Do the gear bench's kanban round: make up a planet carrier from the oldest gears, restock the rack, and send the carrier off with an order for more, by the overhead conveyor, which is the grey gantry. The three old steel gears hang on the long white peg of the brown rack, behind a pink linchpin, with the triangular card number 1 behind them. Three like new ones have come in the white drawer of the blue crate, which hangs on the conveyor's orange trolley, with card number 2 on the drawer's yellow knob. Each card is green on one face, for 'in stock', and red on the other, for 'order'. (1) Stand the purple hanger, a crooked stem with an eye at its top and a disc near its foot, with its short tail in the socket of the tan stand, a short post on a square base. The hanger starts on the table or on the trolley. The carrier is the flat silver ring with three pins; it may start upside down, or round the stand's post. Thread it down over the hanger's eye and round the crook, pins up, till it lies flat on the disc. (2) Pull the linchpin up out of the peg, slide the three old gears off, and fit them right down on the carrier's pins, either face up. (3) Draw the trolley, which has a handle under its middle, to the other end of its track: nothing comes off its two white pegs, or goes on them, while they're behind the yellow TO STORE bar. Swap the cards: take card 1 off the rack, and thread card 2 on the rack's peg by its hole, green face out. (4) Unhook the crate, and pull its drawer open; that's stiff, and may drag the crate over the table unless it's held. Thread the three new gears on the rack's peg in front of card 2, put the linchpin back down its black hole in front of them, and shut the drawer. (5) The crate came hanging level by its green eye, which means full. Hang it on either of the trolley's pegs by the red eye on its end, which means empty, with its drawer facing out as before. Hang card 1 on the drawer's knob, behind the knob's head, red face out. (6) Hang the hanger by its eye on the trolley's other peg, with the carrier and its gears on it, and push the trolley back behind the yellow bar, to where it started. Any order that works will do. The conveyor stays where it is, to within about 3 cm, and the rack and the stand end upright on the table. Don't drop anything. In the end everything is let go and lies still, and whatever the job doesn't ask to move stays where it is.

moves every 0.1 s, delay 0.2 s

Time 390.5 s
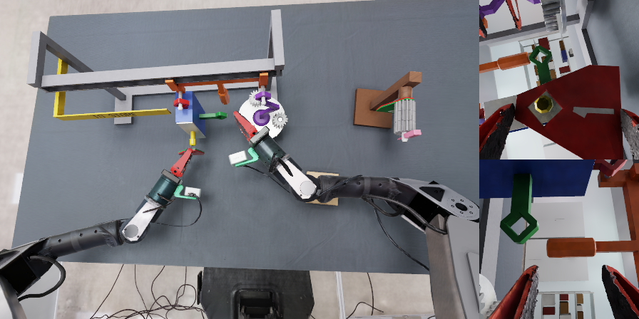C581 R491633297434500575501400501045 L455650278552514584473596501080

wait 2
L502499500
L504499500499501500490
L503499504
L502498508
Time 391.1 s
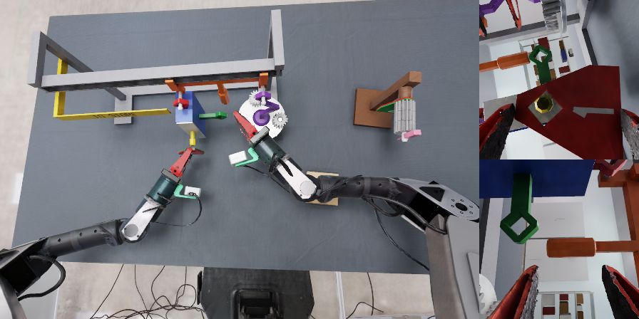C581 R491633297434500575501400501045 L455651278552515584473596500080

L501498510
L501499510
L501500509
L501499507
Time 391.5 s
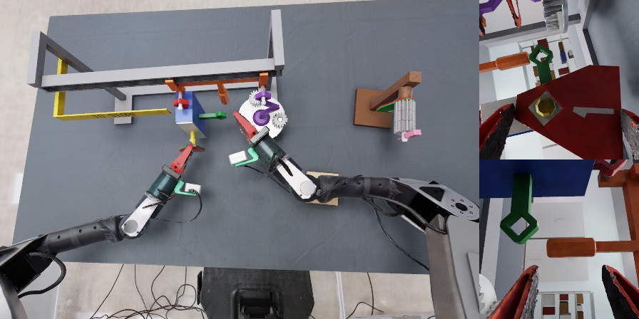C581 R491633297434500575501400501045 L456650281553515584473596500080

L501499506
L501500505
L501500505
L501500505
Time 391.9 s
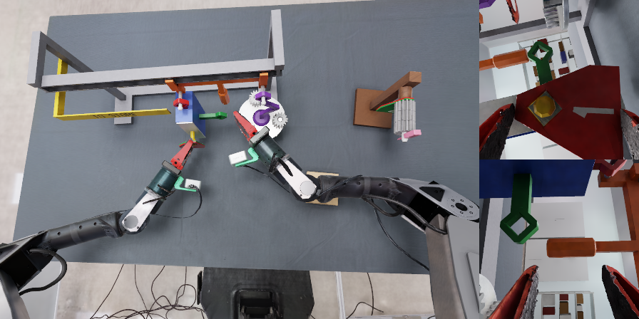C581 R491633297434500575501400501045 L456650283553514584473596500080

L501500505
L501500505
L501500504
L501500503
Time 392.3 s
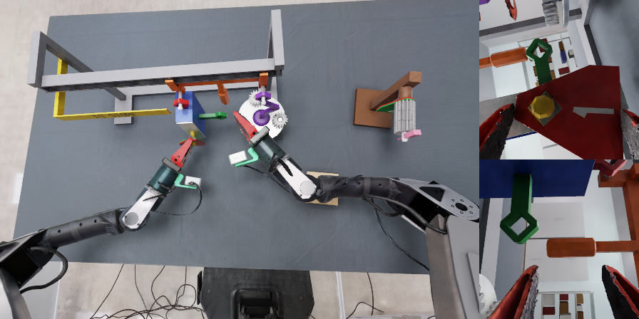C581 R491633297434500575501400501045 L456650285553514584473596500080

L501500503
L501500503
L501500503
L501500503
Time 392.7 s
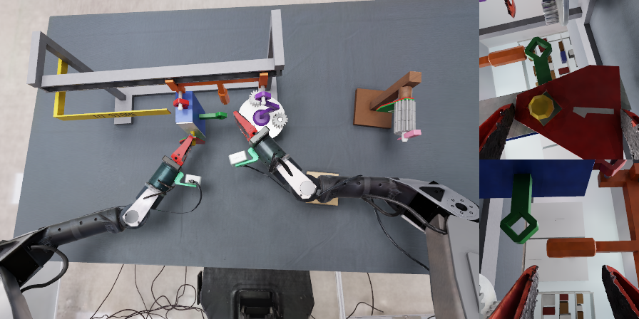C581 R491633297434500575501400501045 L456650286553514584473596500080

L501500503
L501500503
L501501502
L501501502
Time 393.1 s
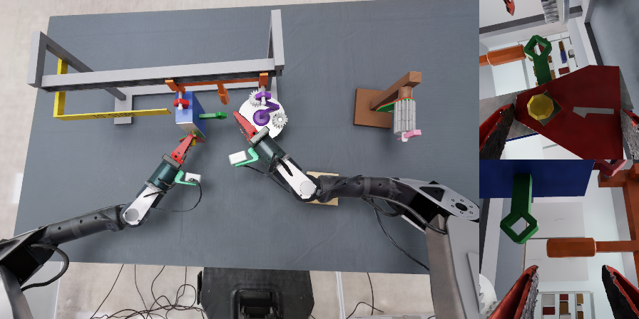C581 R491633297434500575501400501045 L456650287553514584473596500080

L501502501
L501502501
L501502501
hold
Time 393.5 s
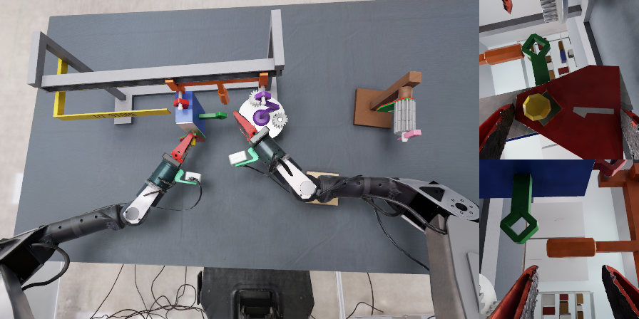C581 R491633297434500575501400501045 L455651288552515584473596500080

hold
hold
hold
L501501500500500500520
L500501500500500500520
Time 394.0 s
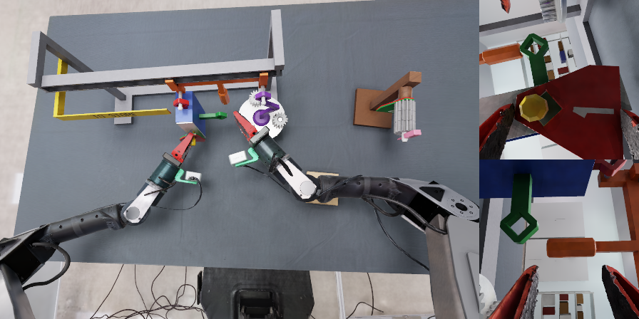C581 R491633297434500575501400501045 L456651288553515584473596500080

L500501499500500500514
hold
hold
hold
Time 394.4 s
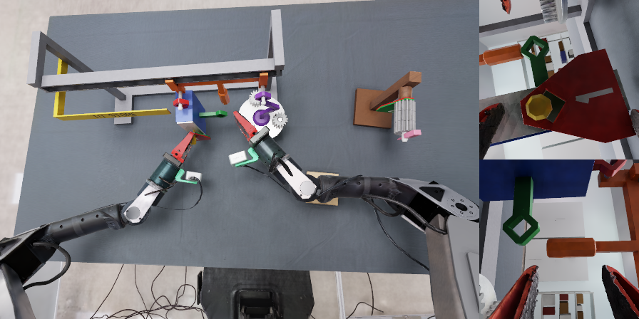C581 R491633297434500575501400501045 L456651288553514584473596500098

hold
hold
hold
hold
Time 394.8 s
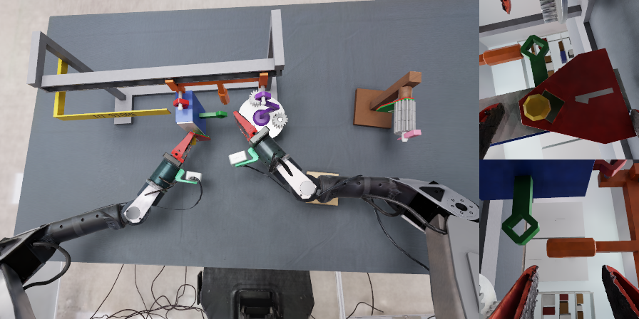C581 R491633297434500575501400501045 L456651288553514584473596500098

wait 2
R515501496
R548503484
R577504474
R577509478498503498500
R549510491498504497500
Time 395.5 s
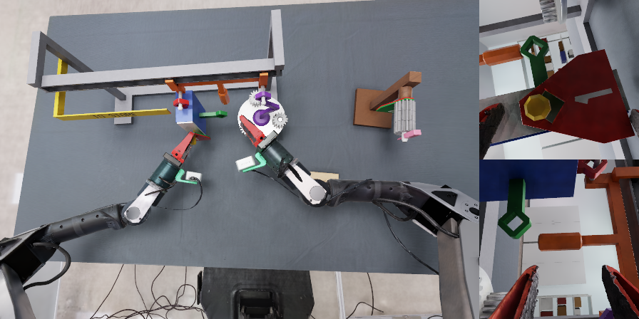C581 R501630290431497572504400499045 L456651288553514584473596500098

R520507498499502498500
R504503499
R501502498
R501502499
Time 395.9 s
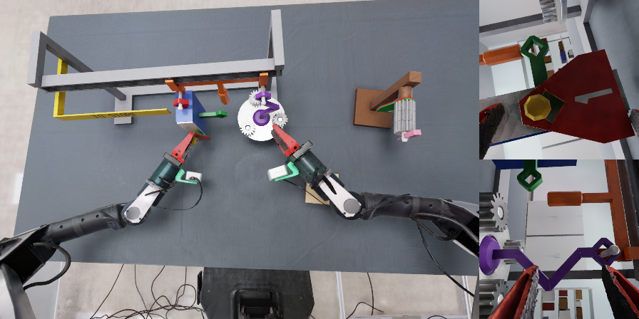C581 R513632288433499575501400500045 L456651288553514584473596500098

R501502499
R501502499
hold
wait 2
L502499500500500498500
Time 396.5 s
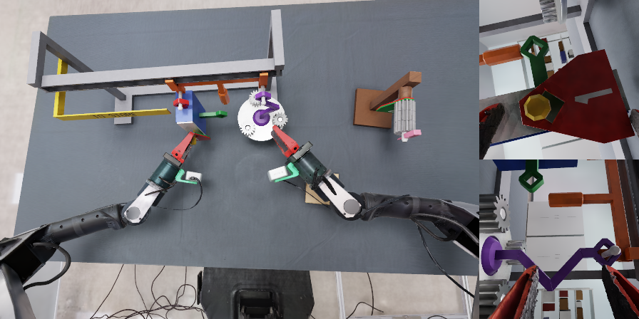C581 R514633287433500575501400501045 L456651288553514584473596500098

L505499500498499495500
L511500499497498490500
L518499498495497485500
L524499496494497481500
L527497495493497477500
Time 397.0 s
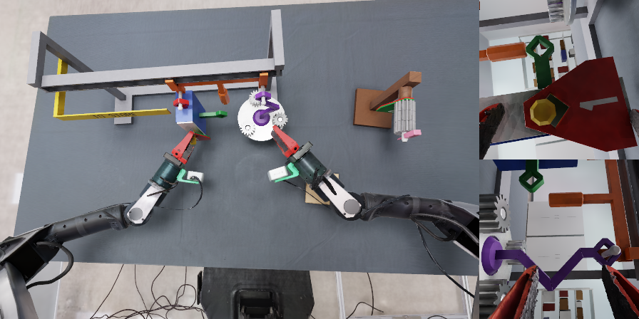C581 R514633287433500575501400501045 L459650288552511585486599495098

L530497494492496475500
L532496493491496472500
L535494491491497469500
L535493489491497469500
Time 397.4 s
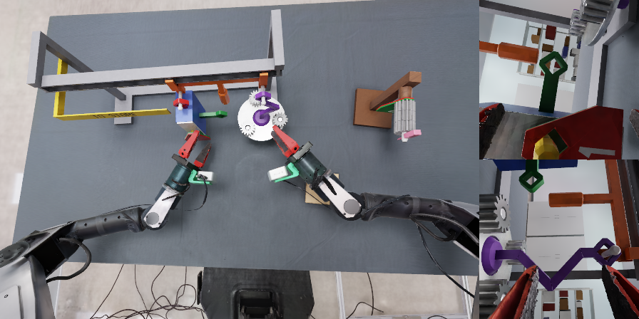C581 R514633287433500575501400501045 L468649286548503588522596484098

L533493488491497468500
L531492488491497467500
L530492488492498469500
L527491488492498471500
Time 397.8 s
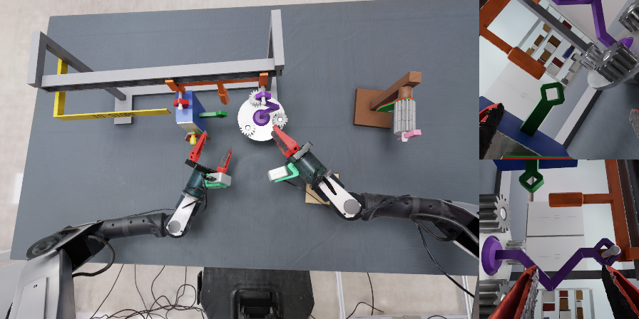C581 R514633287433500575501400501045 L478646283542494590563573475098

L524492488493499473500
L520492489494499476500
L516494491495499480500
L512495493497499485500
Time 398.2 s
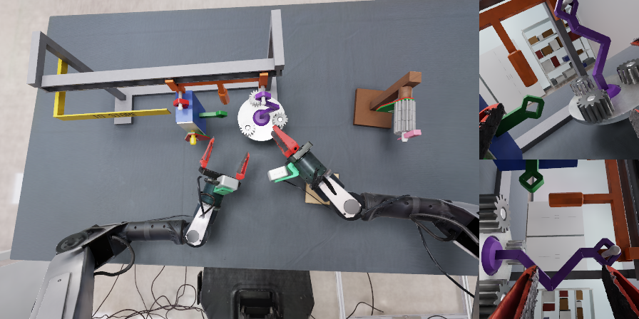C581 R514633287433500575501400501045 L486643279536488592586542471098

L509497496498500491500
L505499498499500496500
hold
hold
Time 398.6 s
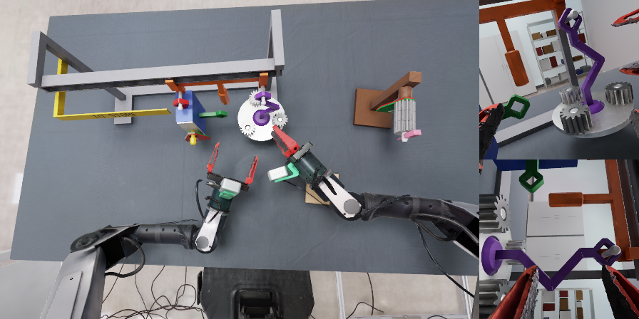C581 R514633287433500575501400501045 L489642277534486593591528471098

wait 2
L495496517499496496500
L482487553498486488500
L473471580500479481500
L481462570504482484500
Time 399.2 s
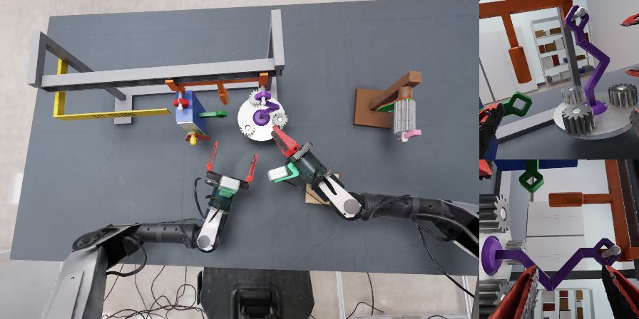C581 R514633287433500575501400501045 L485642284524488596596519479098

L496471535504492493500
L502488510
L501499502
hold
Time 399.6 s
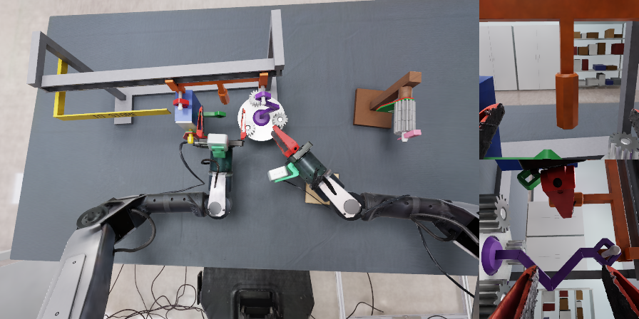C581 R514633287433500575501400501045 L481632302506482598600505494098

hold
hold
hold
hold
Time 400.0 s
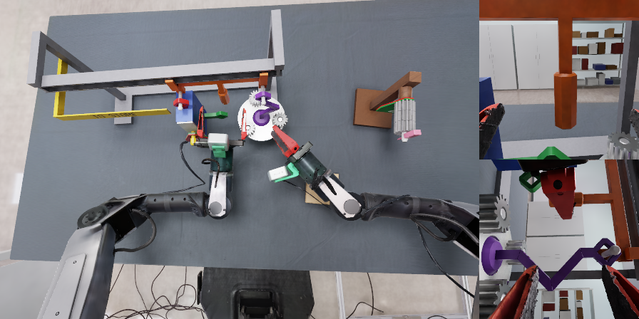C581 R514633287433500575501400501045 L481633302506483598600505494098

hold
hold
hold
hold
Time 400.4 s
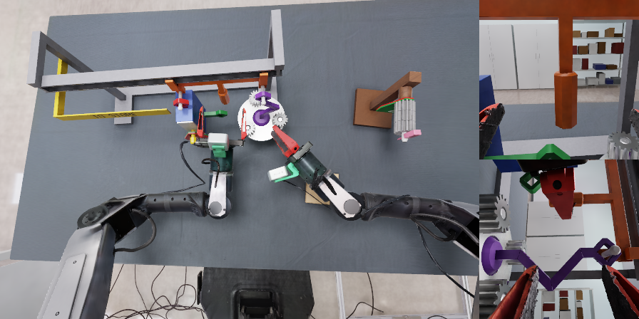C581 R514633287433500575501400501045 L481633302506483598600505494098

hold
hold
hold
hold
hold
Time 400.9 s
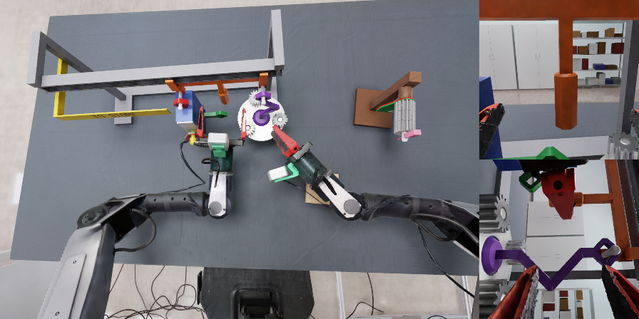C581 R514633287433499575501400501045 L481633302506483598600505494098

hold
L500500500500500500460
L500500500500500500460
L500500500500500500467
L500500500500500500486
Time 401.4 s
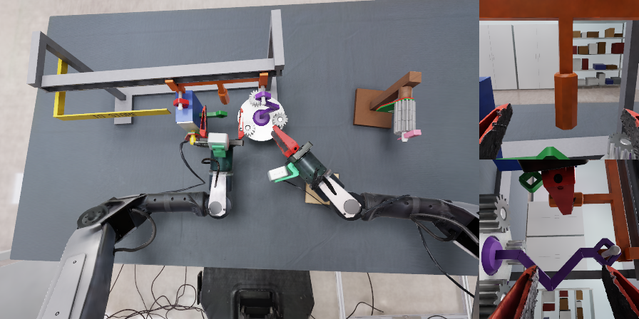C581 R514633287433499575501400501045 L481633302506483598600505494065

L500500500500500500495
hold
hold
hold
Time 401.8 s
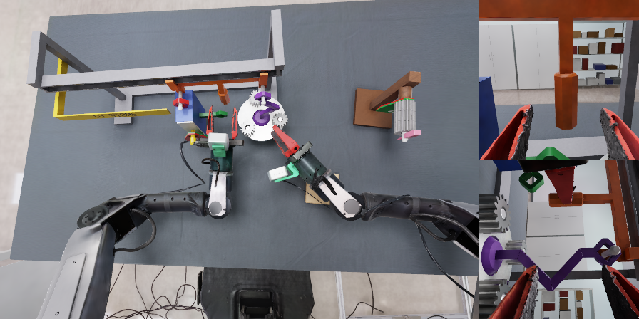C581 R514633287433499575501400501045 L481633302506483598600505494051

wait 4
L501500512
L502499534
L503495541
L504491524
L505494506
L504500500
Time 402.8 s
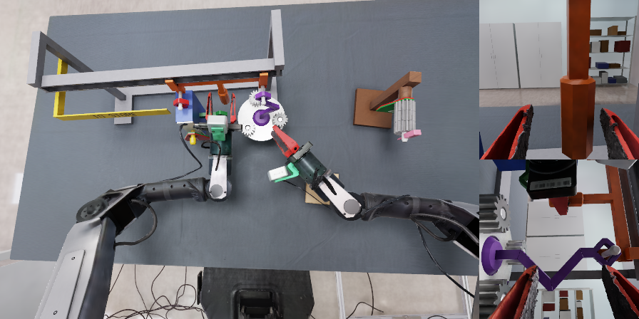C581 R514633287433499575501400501045 L480632314505483598600506496051

L503501499
L503501499
L502500499
L502500499
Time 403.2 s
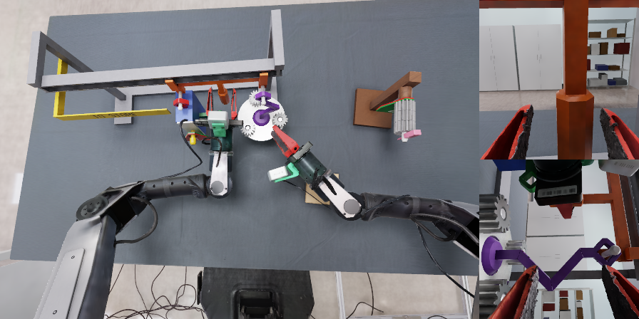C581 R514633287433499575501400501045 L480632314505482598600505496051

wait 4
L500501500499500500472
L500501500499500500472
L499500500500500500484
hold
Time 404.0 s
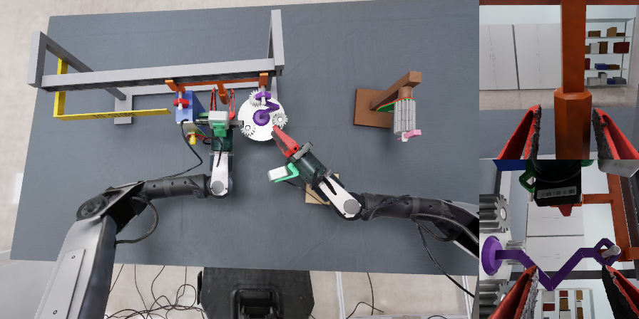C581 R514633287433499575501400501045 L481632314506483598600505495026

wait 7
L497500500
L494500499
L490500499500499500500
L484501500
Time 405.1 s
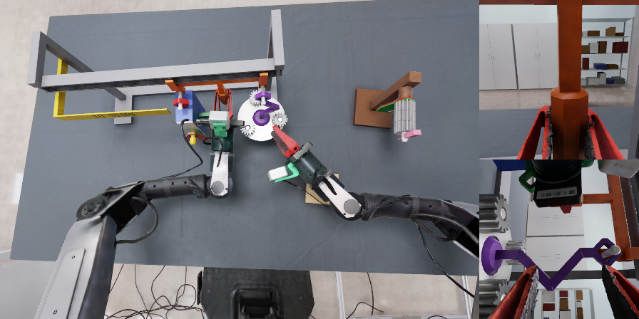C581 R514633287433499575501400501045 L481632314506483598600505494024

L479502500500498501500
L475502501500497501500
L474502501500496501500
L480502501500497501500
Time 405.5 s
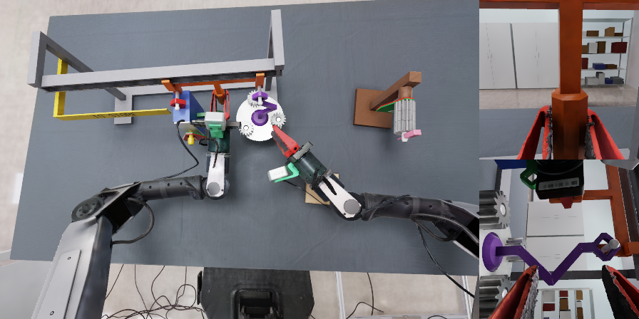C581 R514633287433499575501400501045 L478632313507484598600504494024

L480502501
L479502500
L476502500500497501500
L475502500500496501500
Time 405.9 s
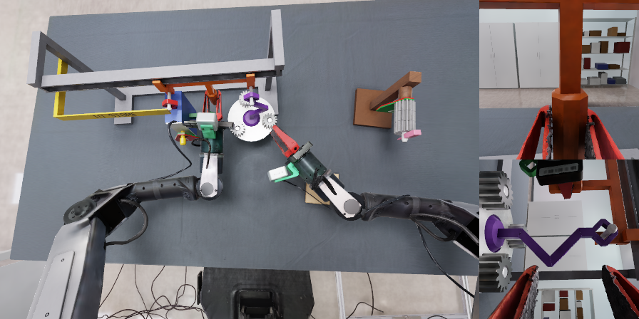C581 R514633287433499575501400501045 L473632313506484599600504495024

L481502501500497501500
L480502501
L479502500
L475502500500497501500
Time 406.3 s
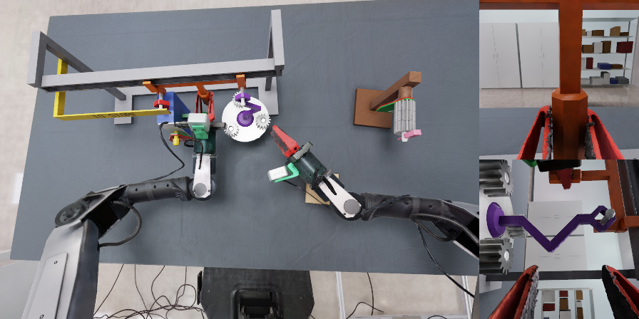C581 R514633287433499575501400501045 L469632313504484599600504496024

L474502500500496501500
L476502500500497501500
L476502500500497501500
L475502500500497501500
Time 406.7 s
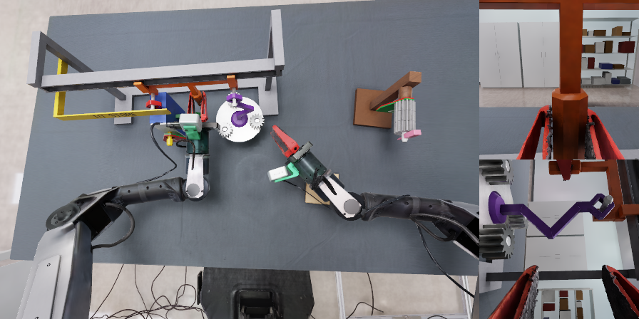C581 R514633287433499575501400501045 L463632312503484599600504497024

L475502500500497501500
L474502500500497501500
L476502500500497501500
L476502500500497502500
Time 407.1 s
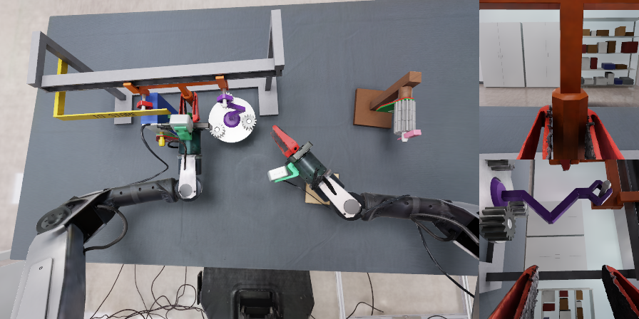C581 R514633287433499575501400501045 L458632312502484599600503499024

L475502500500497502500
L474502500500497501500
L473502500500496501500
L475503500500497501500
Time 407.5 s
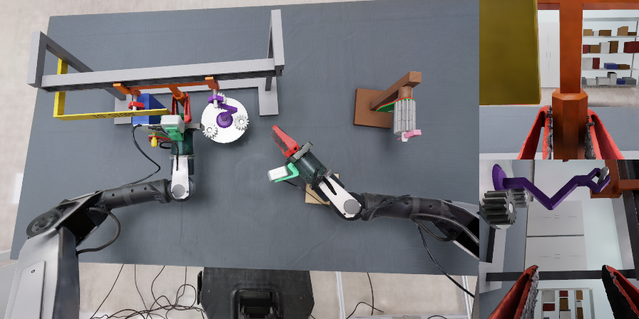C581 R514633287433499575501400501045 L452632312501484599600504500024

L476502500500497501500
L475502500500497501500
L474502500500497501500
L473502500500497502500
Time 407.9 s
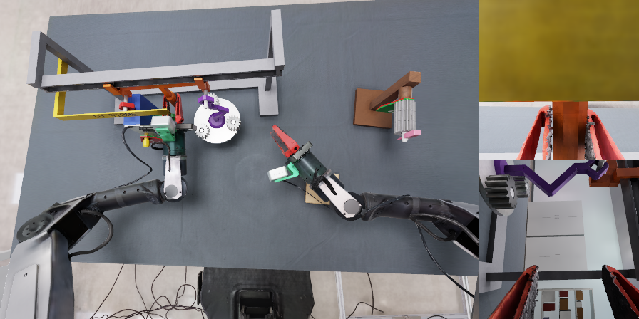C581 R514633287433499575501400501045 L447632312499483599600503501024

L474502500500496502500
L474502500500496501500
L474502500500497501500
L473502500500497502500
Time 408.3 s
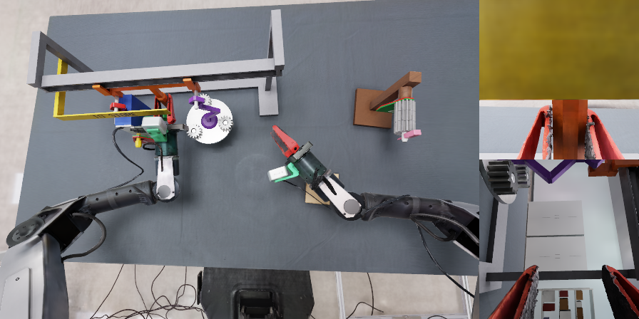C581 R514633287433499575501400501045 L441632311498483598600503503024

L472502499499496502500
L474502500499496501500
L475502500499497501500
L476502500500497501500
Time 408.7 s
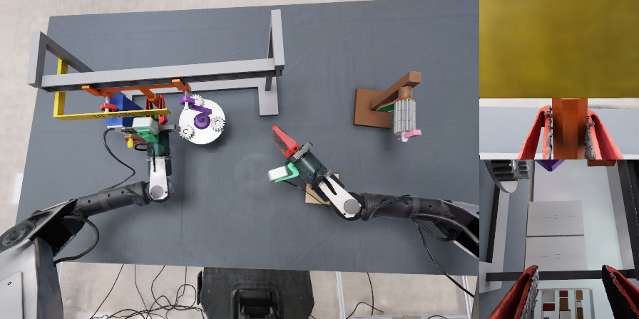C581 R514633287433499575501400501045 L435632311496483598600504504024

L475502500500497501500
L476502500500497501500
L477502500499497502500
L478502500499497502500
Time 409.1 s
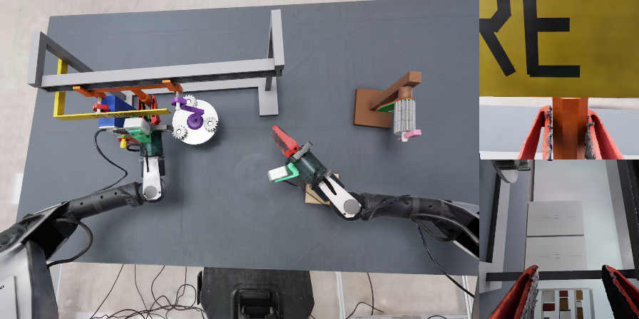C581 R514633287433499575501400501045 L431632311496483598600503505024

L482502500499497501500
L483502500500497501500
L484502500
L483502500500497501500
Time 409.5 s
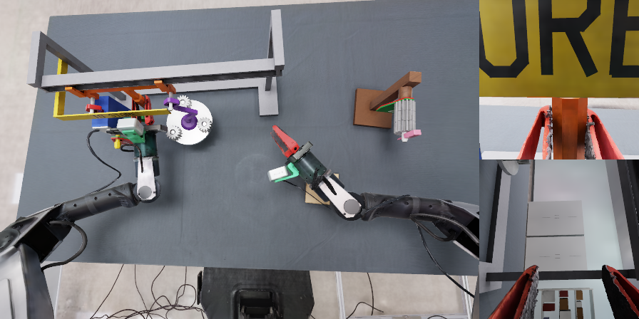C581 R514633287433499575501400501045 L427632311495483598600504506024

L482502500499497501500
L482502500499497501500
L483503500
L484502500
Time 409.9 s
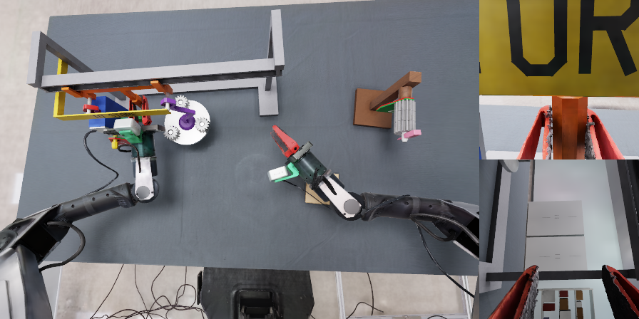C581 R514633287433499575501400501045 L425632311494482598600504507024

L485502500
L486503500
L486502500
L487502500
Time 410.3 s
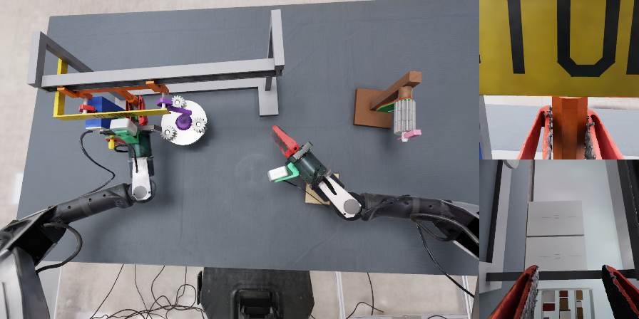C581 R514633287433499575501400501045 L423632311493483598600503507024

L487503500
L487503500
L487502500
L487502500500497502500
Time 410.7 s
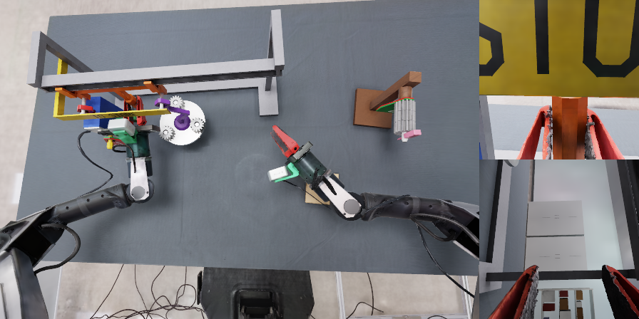C581 R514633287433499575501400501045 L422632311494483598600503507024

L487502500500497502500
L487502500
L487503500
L486503500
